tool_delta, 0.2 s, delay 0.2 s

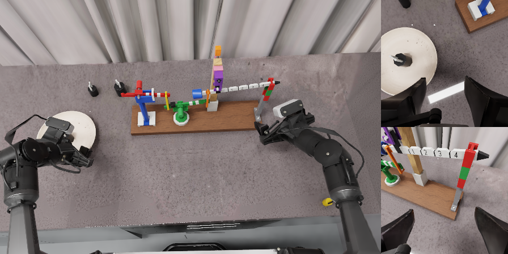R 232 684 373, -35 58 74, 90 -2 44, 90. L -324 718 284, 10 90 42, 94 5 -35, 57. Camera 852, 0 89 45, 100 0 0

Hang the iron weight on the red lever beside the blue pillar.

R500500500500500500501 L510435510508523495501
